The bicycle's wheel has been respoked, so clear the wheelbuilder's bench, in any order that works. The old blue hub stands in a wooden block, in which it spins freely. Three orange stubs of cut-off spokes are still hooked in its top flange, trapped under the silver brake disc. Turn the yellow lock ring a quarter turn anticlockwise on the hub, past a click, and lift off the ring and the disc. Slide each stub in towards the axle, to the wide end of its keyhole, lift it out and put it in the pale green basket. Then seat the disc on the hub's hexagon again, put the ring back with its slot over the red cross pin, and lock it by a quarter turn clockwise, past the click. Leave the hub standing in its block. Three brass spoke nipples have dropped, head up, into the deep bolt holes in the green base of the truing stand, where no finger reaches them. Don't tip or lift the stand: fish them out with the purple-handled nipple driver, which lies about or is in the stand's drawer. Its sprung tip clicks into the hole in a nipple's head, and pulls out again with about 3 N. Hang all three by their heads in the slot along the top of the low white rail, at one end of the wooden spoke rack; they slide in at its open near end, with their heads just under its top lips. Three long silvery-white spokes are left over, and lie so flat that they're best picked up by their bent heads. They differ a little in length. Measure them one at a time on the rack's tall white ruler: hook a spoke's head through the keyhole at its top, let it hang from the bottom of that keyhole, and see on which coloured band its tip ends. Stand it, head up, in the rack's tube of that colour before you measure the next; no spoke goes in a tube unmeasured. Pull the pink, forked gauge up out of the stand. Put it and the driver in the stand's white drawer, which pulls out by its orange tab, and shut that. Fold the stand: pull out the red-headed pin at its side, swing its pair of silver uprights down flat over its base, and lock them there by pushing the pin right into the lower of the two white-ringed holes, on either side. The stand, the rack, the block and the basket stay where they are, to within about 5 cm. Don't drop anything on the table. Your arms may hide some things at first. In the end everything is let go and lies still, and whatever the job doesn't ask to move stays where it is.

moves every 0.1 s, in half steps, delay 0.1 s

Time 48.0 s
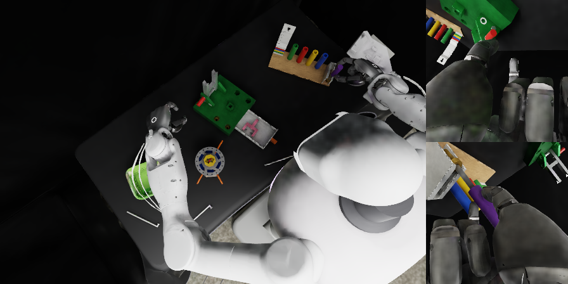C579 R622773375434574516477501403018e689708282 L467766331537587533434500575030e481712218

R506498519
R507498520
R503500512
R501498506
R502494504
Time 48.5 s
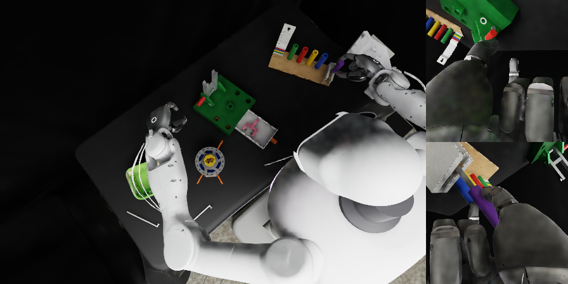C579 R624773379434574516477501403018e689708284 L467766331537587533434500575030e481712218

R500486503
R500478500
R501460498
R500444500
R501470498
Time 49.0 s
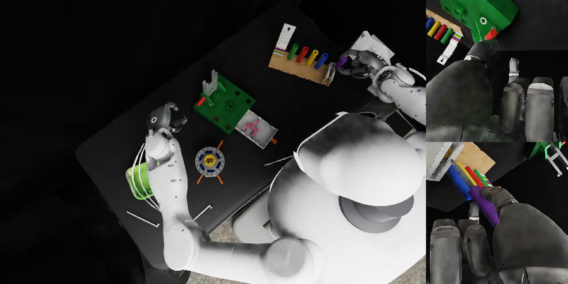C579 R624765380434573516477501403018e690706284 L467766331537587533434500575030e481712218

R501496498
hold
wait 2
R487508490494500501490e495510496
R448526463486496502490e482538484
R395538434481490506490e461572476
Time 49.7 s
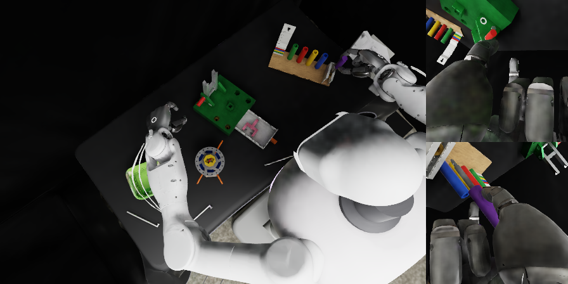C579 R620765377434574512478497402017e689707282 L467766331537587533434500575030e481712218

R343530412480484507490e438596473
R306504405482476507490e413608480
R293468410490472507490e394604491
R306438422498474509490e392586501
R347430440502478507490e405562506
